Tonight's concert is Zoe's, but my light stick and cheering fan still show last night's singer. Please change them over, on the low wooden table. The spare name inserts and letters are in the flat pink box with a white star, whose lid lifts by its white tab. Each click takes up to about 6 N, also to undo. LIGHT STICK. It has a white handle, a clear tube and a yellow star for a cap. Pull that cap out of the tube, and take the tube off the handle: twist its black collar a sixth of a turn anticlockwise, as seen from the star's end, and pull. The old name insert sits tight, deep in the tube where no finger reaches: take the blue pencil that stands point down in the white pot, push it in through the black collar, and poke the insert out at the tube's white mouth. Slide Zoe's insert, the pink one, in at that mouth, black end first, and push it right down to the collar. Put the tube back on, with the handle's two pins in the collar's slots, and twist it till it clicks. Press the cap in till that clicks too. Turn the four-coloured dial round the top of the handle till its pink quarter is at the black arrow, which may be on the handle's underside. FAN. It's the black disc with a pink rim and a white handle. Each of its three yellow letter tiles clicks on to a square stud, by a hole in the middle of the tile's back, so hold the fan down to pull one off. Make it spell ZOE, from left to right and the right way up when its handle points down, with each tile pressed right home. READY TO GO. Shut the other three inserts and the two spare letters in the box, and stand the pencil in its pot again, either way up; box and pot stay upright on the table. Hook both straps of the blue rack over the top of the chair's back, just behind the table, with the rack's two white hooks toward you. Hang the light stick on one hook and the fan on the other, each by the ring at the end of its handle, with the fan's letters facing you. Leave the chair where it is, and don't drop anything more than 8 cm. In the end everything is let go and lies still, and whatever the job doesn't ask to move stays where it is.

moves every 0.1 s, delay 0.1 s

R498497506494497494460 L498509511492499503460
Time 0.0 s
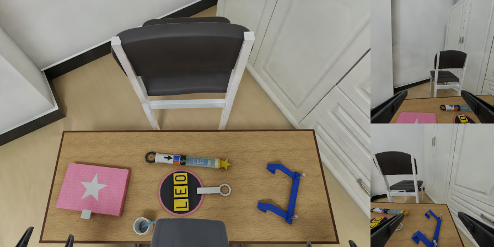C566 R583670245500529596600496502095 L423651251517512598598491484094

R496494512489494489460 L496520521484498505460
R495495518485492488468 L495529527479498506466
R495499520482492489487 L494530528478498506485
R496503514487495494495 L497520518485499504495
R498504516488496494500 L497522516485500503500
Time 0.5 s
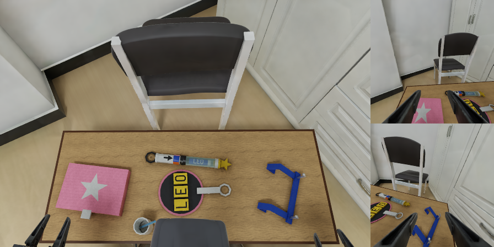C566 R580666251494544590597480516050 L421661260512536592599496489047

R498505520486493491500 L494526518483499504500
R500503517489496494500 L493522515486498503500
R500509519487495495500 L491525514486497502500
R499511523485492493500 L493530514484499503500
R504509522488497495500 L494526511486499502500
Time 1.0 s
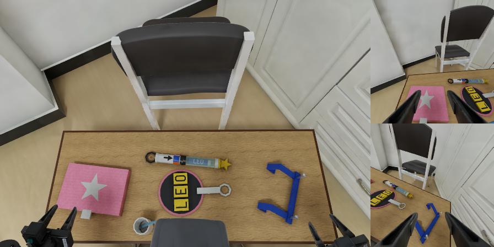C566 R579666259489559580590473533049 L420671267509556582600499490047

R503515524486494495500 L493528510486499502500
R502519529484489494500 L491530511485499503500
R504523535483490495500 L490536509482499503500
R506529535482491496500 L490538507482499502500
R504524521487494499500 L493525505488499501500
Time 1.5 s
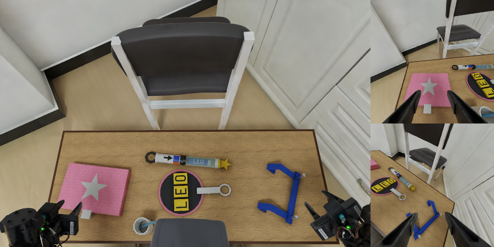C566 R579671273483574565579471554049 L417686271505575566600502490047

R505524520489494500500 L493525503488499501500
R506525523490491498500 L491529502487500502500
R508529528489491499500 L490538500484500501500
R508534526488491500500 L490539498483499501500
R510537523488491501500 L490539495483500500500
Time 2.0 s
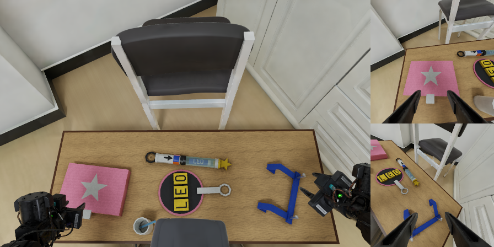C566 R581679284475583550567477570049 L413700272502587548599503490047

R510539522489492502500 L491539494484500500500
R511541519490493502500 L491539491484499499500
R511542517490493502500 L492539489484500499500
R511542514490493503500 L492537489486500499500
R512543513491493504500 L493535489487500499500
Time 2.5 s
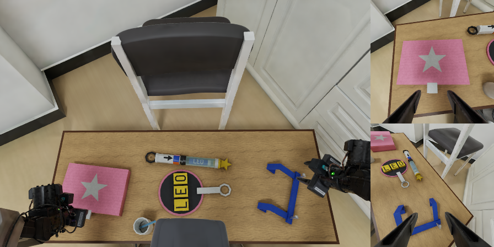C566 R584694294466587535553487584049 L410717268502597525599501488047

R512544510492494504500 L496533492491500499500
R512545508492495504500 L498531495495501500500
R511544505492495505500 L500519496498501500500
R511542504493495505500 L501509492
R509531501495498503500 L501502495
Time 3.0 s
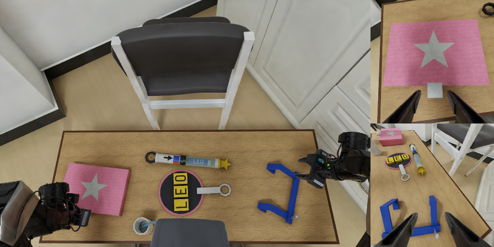C566 R588710300456587523541496591049 L408729267501598518599501487047

R507527500496499503500 L501500496
R506522501498497503500 L501500496
R506521501498497502500 L501501497
R505518499497499502500 L501501496
R503515499 L500500497
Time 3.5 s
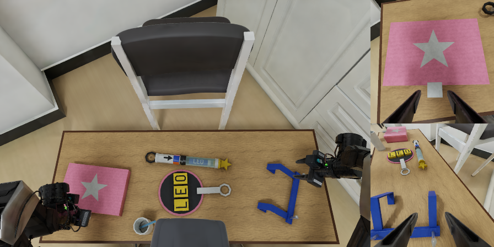C566 R591720302451585518535500594049 L408729267501598518599501487047

R503513499499500501500 L500500497
R502512499
R502511500500500500500
R502510500
R501510500500500500500
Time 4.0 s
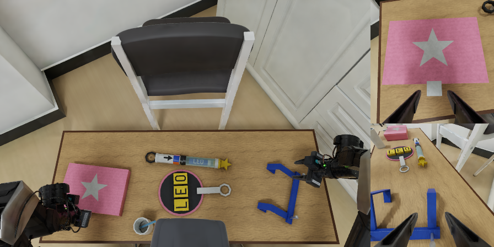C566 R591724302450585518534501594049 L408729267502598517599501487047

R501508499
R501505498
R500503498
R500502499
R500502499
R501502498
R501502499
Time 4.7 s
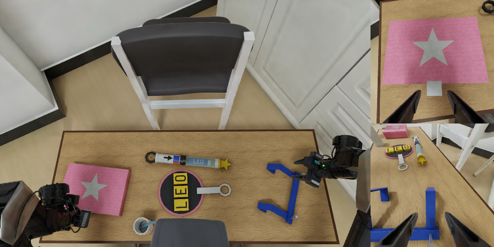C566 R592726302450585518534500594049 L408729266502598517599501487047

hold
hold
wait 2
R498508498 L501508496499499500500
R497517496499500500500 L502516492497499499500
R496520495 L502520492498499499500
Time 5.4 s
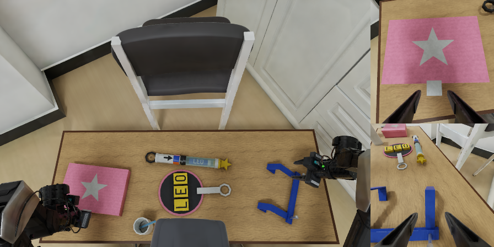C566 R592728302450585519534499594049 L408730266502599517599500487047

R497520496 L501518495
R497514497 L501513496
R497510497 L501509498
R498510499 L501509500
R499513500 L501511501500499500500
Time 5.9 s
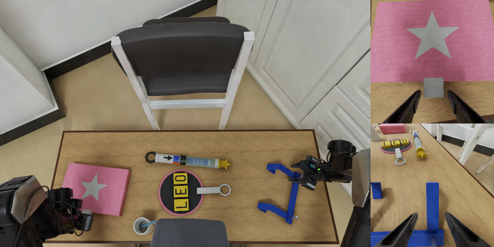C566 R591734302450585518534500594049 L408737264502599516599500488047

R499509499 L501507501501499500500
R498504499 L501502501
R498500500500500500460 L500500502501500501479
R499500500501500500460 L500500503501500501479
R499500501501499500474 L501500502501500500489
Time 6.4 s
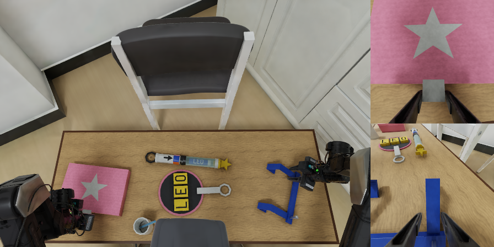C566 R591737302450585518535500594028 L408739264502599517599500488035

R499500500500500500487 L501500502500500500495
R499500500499500500487 L500500502500500500495
R499500499500499500487 L501500502501500500495
R500492501 L501500502500500500505
R501486502501500499490
R502483504
R502483506504500499490
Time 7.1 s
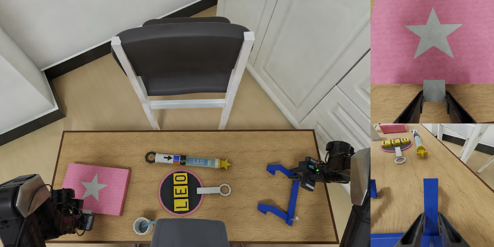C566 R591735301450585517534501594022 L408739264502599517599500489032

R502486505
R502487503
R501488501
R501488501500500500490
R501488500
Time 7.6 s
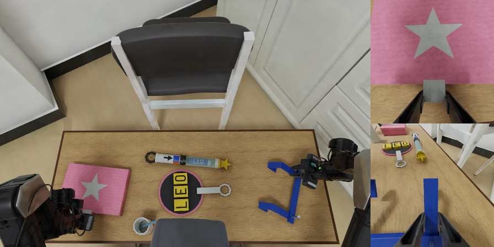C566 R591730302450585519534499594022 L408739264502599516599500489032

R502491501
R502493502
R502495502
R502496502
R502497502
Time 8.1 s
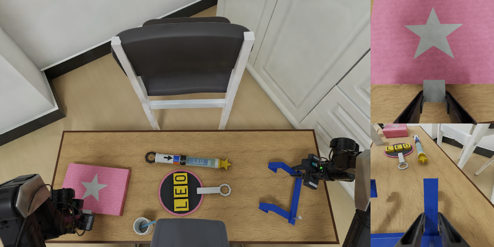C566 R591729301450585518534500594022 L408739264502599516599500489032

R502497502
R501497501
R501498501
hold
hold
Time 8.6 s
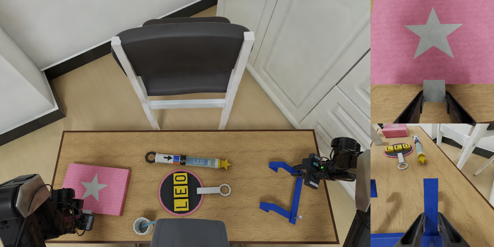C566 R591728302450585519534499594022 L408739264502599516599500489032

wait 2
R492489507502503502490 L499494504502500500507
R485477514505506504490 L499487508503500501500
R481469520509507505490 L498482511504500501500
R484476514507503503490 L497486513505500501500
R483476512507503503490 L497485513504500501500
R481473514507506504490 L497482513503500501500
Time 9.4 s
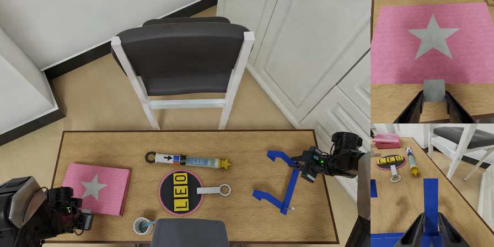C566 R587719308448580531544494590022 L409734264502599515599500489032

R477468516508506505490 L497478514504500502500
R482475512507503503490 L497483513505500502500
R481475510507503503490 L498484513504500501500
R479473511507505504490 L498482512502500501500
R476468513509505504490 L498480513
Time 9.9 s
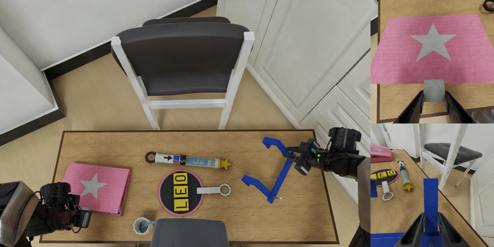C566 R579707315447572544554489583022 L409728266502599514599500488032

R480474510507503503490 L498484512503500502500
R479474508507503503490 L498484512502500501500
R477472509507505504490 L499483513
R473467510509505505490 L498481514502500501500
R478474507508503504490 L498486512
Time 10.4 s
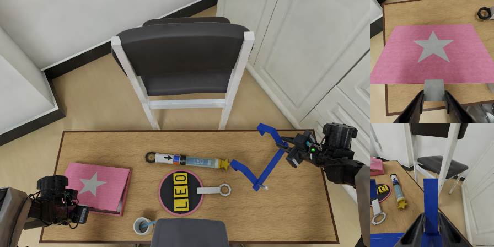C566 R571695320448563557564485576022 L409721268502599511599500488032

R477475506507503504490 L498486513502500501500
R475474508506506505490 L499484514500500501500
R470468509508506506490 L499482516
R477476505506502504490 L499487514
R476476504506503505490 L499487514502500501500
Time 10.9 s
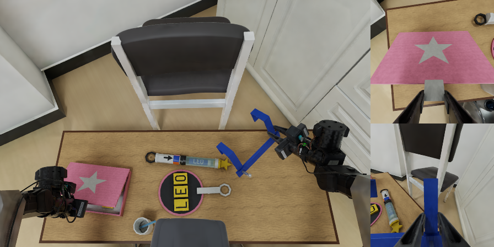C566 R562683325450553568572482567022 L409715271501600508599500488032

R476474508506507506490 L499485516500500501500
R470468508509506506490 L499483519
R477478503506502504490 L499489515
R476477503506503505490 L499490515502500501500
R476474507506507506490 L499489517500500501500
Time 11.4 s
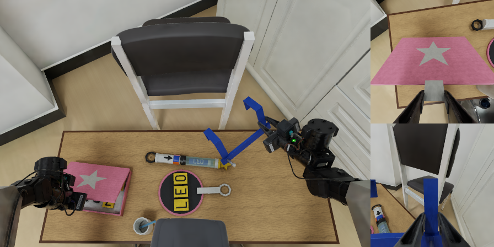C566 R553673328454543578580482557022 L410710275501600505599500488032

R470467508508506507490 L499488519
R476475505506502505490 L499493515
R474476504506503505490 L499491517501499500500
R473474506506507506490 L499488520
R467471506508507507490 L499487522501500501500
